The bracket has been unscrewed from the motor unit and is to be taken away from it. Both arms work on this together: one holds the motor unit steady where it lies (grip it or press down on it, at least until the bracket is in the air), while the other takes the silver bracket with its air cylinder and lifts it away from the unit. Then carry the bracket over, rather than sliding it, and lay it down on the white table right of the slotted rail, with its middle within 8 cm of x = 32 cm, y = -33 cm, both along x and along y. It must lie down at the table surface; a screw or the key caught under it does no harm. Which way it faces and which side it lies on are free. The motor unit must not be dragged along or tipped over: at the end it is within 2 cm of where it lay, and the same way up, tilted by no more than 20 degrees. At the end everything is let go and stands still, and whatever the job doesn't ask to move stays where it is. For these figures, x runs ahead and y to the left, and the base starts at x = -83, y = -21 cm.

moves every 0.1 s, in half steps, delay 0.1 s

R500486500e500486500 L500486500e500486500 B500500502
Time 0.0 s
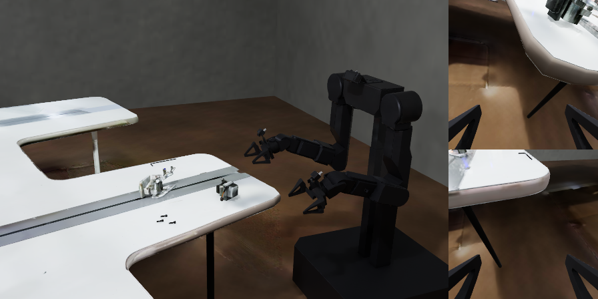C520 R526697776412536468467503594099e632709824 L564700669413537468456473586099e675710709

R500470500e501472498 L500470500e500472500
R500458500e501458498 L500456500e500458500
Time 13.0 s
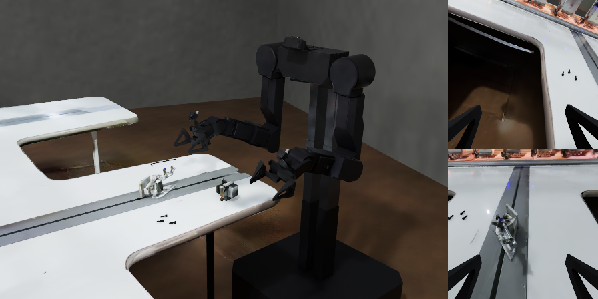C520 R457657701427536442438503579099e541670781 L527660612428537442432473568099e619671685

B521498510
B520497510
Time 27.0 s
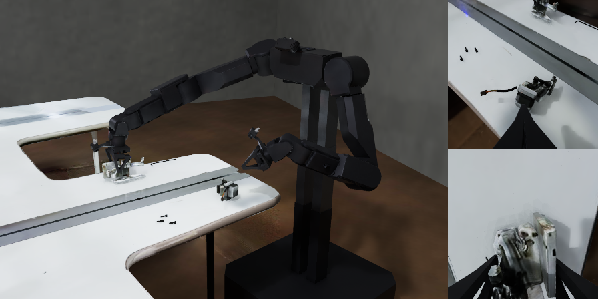C520 R393678699489599493447500585059e453603752 L514657654417553516520500598000e625664650

R518520494 L503492500
R518520494 L501492498
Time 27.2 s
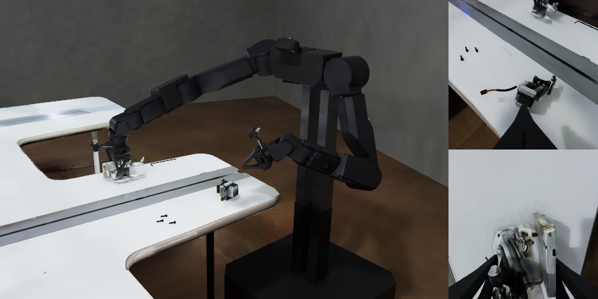C520 R393678699489599493447500585059e453603752 L514657654417553516519500598000e625664651

R518520494 L500494500
R514518496 L500494500
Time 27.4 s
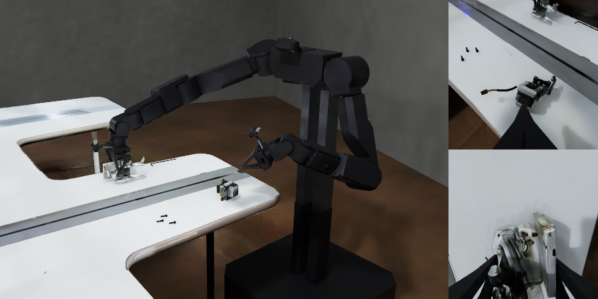C520 R394679699490599493447501585059e453603751 L514657654417553516519501598000e626664651

R508510499 L500496500
R504506501 L500494500
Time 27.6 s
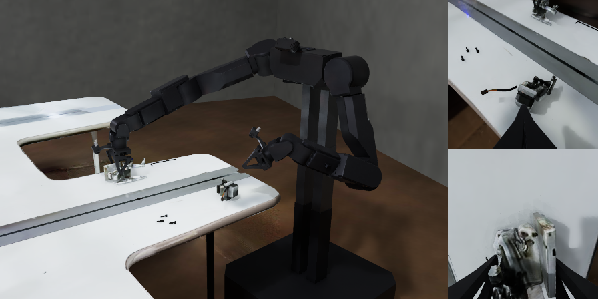C520 R395680698490599493447501585059e454603751 L514656654417553516519501598000e626664651

R506506500 L500496500
R504506501 L500496500
R504506501 L500496500
R504506501 L500496500
R504506501 L500496500
R506506500
R504506501
R503502500
R503502500
R503502500
R503504500
R503502500
R504502498
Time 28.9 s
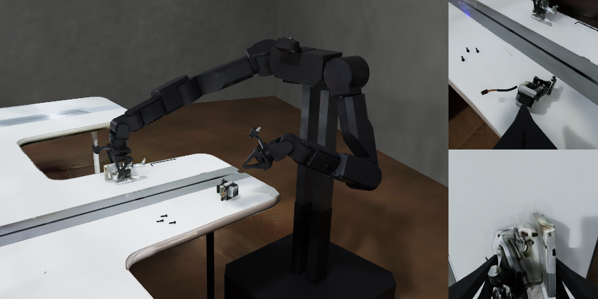C520 R395680698490599493447501585059e454603751 L515656654417553516519501598000e626664651

R504502498
R504502498
R504502498
R504502498
R504502498500500500540
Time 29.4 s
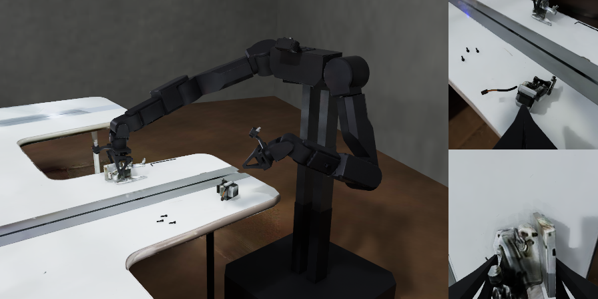C520 R395680698490599493447501585059e454603751 L515656654417553516519501598000e626664651

R504502498500500500540
R504502498502498501537
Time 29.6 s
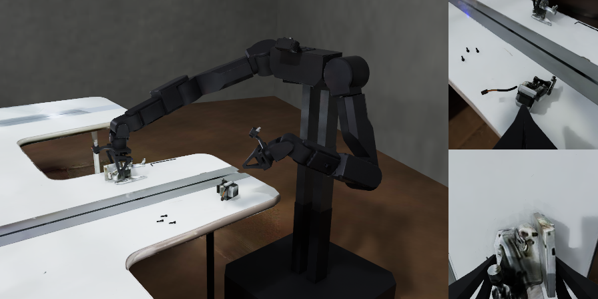C520 R395680698490599492447501585073e454603751 L515656654417553516519501598000e626664651

R502502504503498500517
R502502507
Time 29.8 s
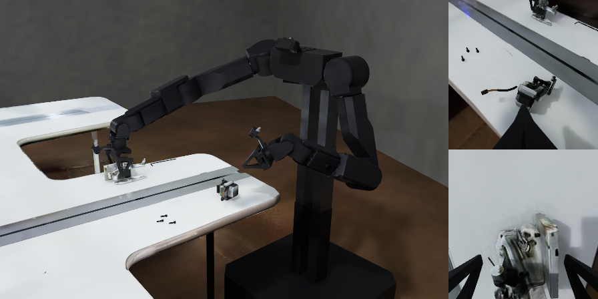C520 R395680698490599492447501585097e454604750 L515656654417553516519501598000e626664651

R500502506
R499502507
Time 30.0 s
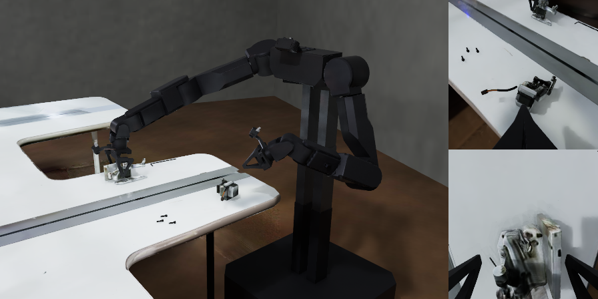C520 R395680697490599492447502585098e454604750 L515656654417553516519501598000e626664651

R498500509
R499488510
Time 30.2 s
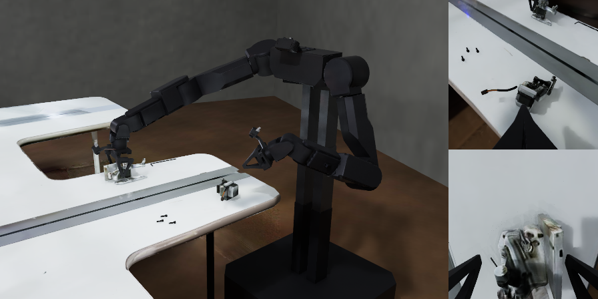C520 R395680697490599492447502585098e454604750 L515656654417553516519501598000e626664651

R500474513
R500438513
